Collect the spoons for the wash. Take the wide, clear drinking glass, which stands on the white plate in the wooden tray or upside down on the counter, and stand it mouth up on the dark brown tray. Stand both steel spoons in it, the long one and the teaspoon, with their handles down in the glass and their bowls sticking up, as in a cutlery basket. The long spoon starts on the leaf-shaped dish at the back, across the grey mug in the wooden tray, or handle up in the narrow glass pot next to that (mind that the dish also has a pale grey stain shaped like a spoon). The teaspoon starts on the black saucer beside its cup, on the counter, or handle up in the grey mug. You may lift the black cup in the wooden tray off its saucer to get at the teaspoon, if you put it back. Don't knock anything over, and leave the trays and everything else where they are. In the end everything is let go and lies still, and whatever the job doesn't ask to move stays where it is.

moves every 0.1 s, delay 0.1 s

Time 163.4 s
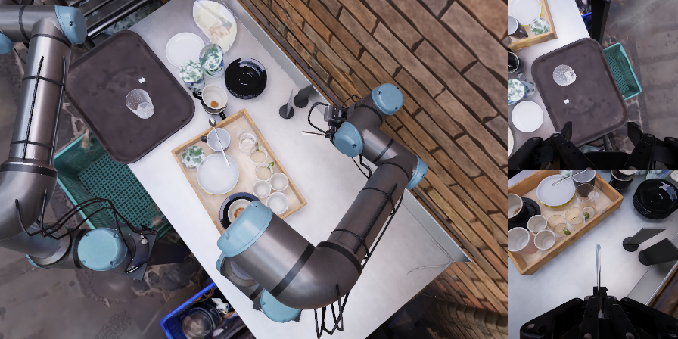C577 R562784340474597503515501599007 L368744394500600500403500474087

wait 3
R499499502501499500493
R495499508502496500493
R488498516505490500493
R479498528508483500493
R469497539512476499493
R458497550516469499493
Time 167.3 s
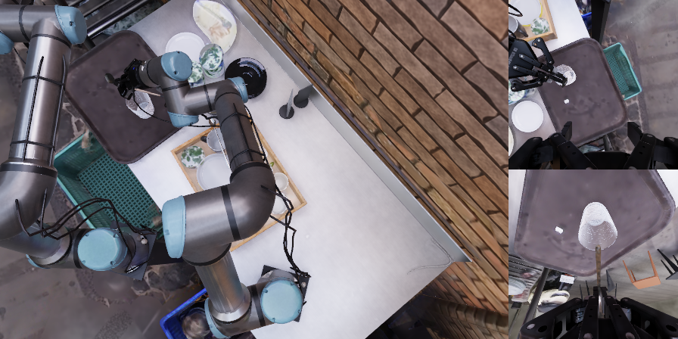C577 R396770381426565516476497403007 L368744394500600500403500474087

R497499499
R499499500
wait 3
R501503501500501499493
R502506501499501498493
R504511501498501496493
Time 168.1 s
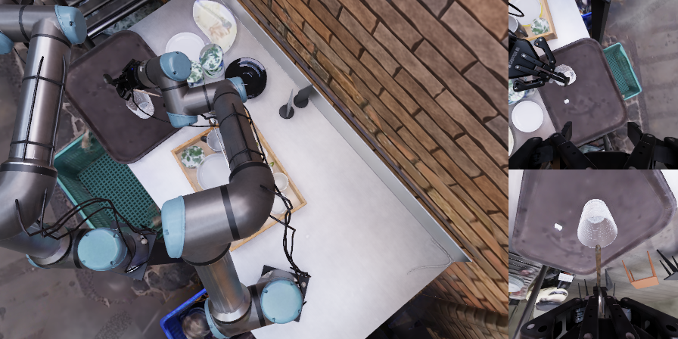C577 R395770380425564516477498403007 L368744394500600500403500474087

R505516500497501495493
R505520499497500496493
R505523498498500497493
R505524498
R506526498
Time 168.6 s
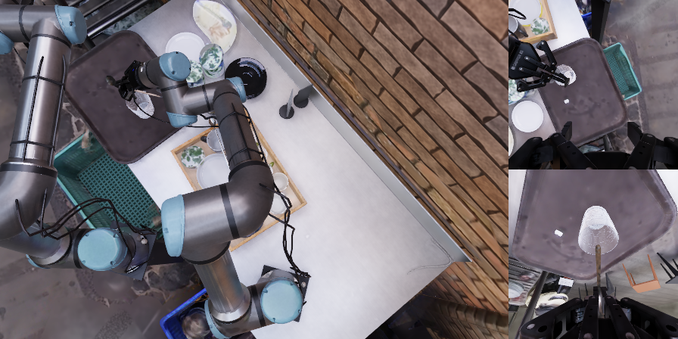C577 R396774380428567515477497403007 L368744394500600500403500474087

R506526498
R507526499
R506526499
R506525499
R506525499
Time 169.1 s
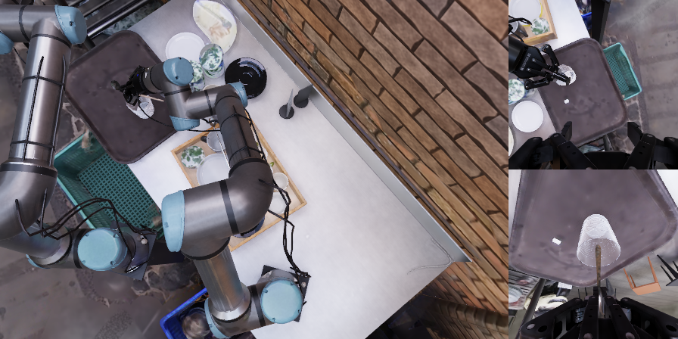C577 R397781380428568515477497403007 L368744394500600500403500474087

R506525498
R506525498
R506525498
R506525498
R506526499
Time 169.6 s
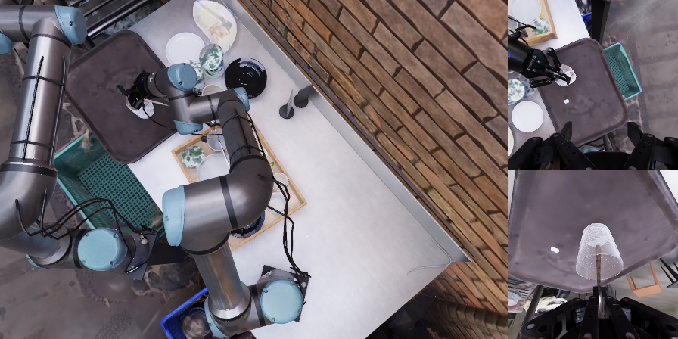C577 R399789380428568515477497403007 L368744394500600500403500474087

R505523499
R505520499
R504514499499500500514
R503509499499500500509
R502506499499500500509
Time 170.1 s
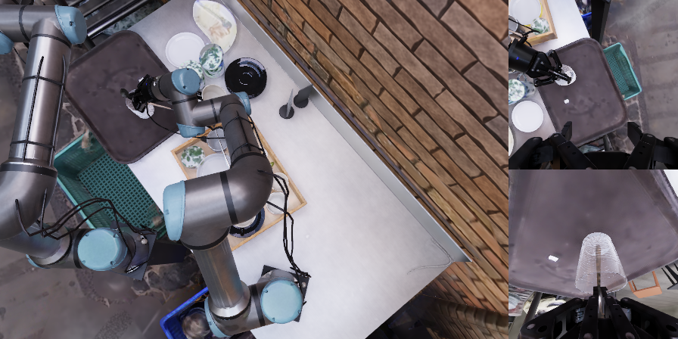C577 R400794379428568515477497403007 L368744394500600500403500474087

R502504499499500500509
R501503499
R501502499
hold
hold
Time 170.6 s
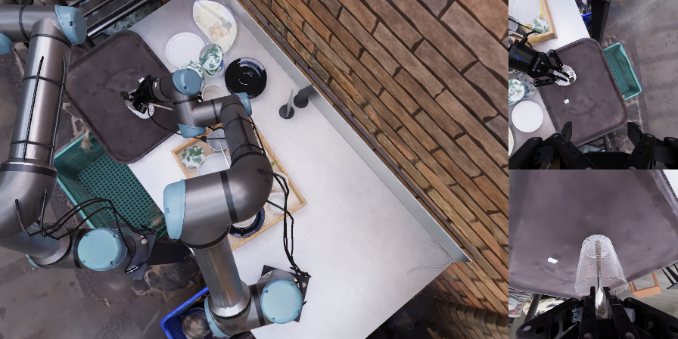C577 R400795379428568514477496403016 L368744394500600500403500474087

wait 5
R504493500
R509487499
R517474498
R524462496
R523447496501500500540
R520436496501500500540
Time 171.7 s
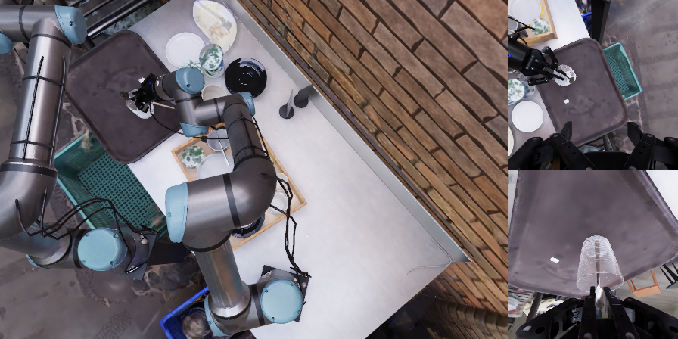C577 R404791379428568514477495403016 L368744394500600500403500474087

R513436497501500500540
R508439498501500500540
R504454500501500500540
R502469500501500500540
R501482500501500500532
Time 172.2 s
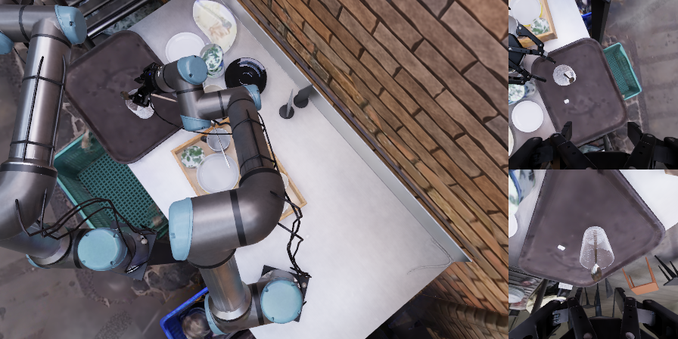C577 R408774377428568514477496403056 L368744394500600500403500474087

R501490501501500500532
R500494501500500500521
R500495501500500500506
R500496501
R500498500
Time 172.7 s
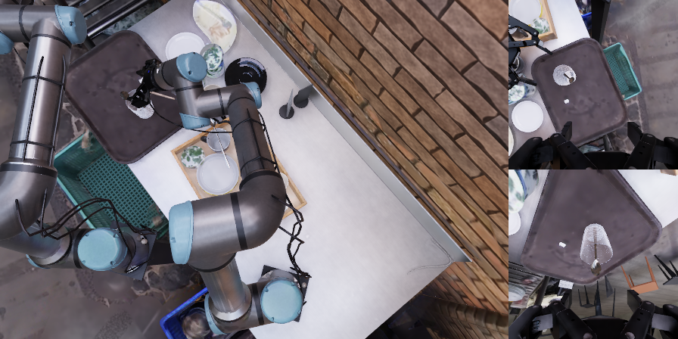C577 R408771378428568514477496403088 L368744394500600500403500474087

hold
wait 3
R504504500498502498500
R516513499492508494500
R534526495483516486500
R557540488473525478500
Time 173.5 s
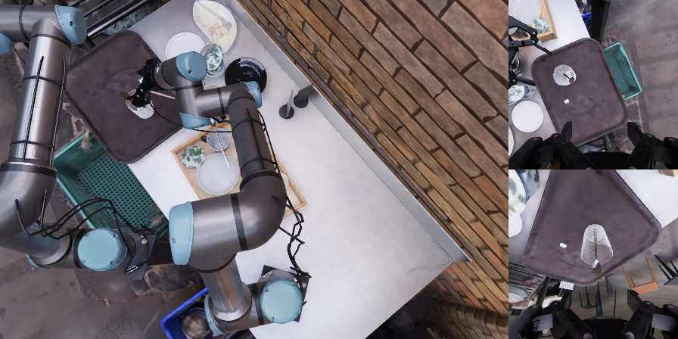C577 R409771378430570515474494403088 L368744394500600500403500474087

R581549477465534469500
R603553463459541462500
R620549449458546456500
R597535456467536464500
R602525447469535462500
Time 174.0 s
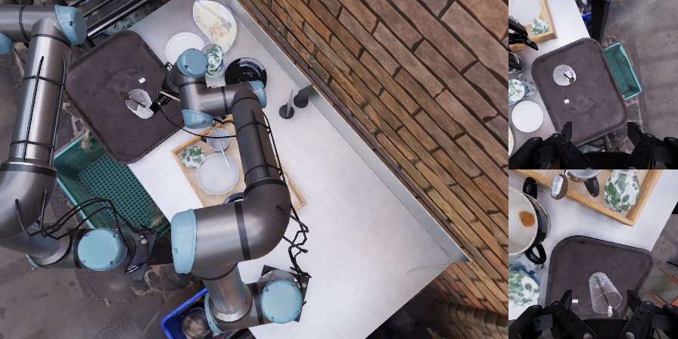C577 R437787369463593503434476429088 L368744394500600500403500474087

R602514443473533461500
R603506439475532460500
R596499442478528462500
R576495453484521469500
R551494467489514479500
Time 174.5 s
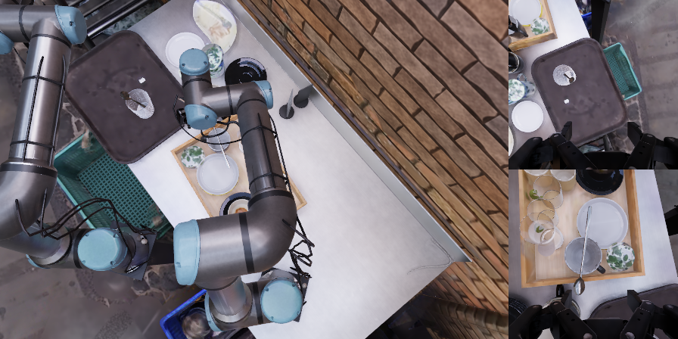C577 R463790353496599485410489457088 L368744394500600500403500474087

R530496480494508487500
R515498489497504493500
R507499494498502497500
R503500497
R502500498
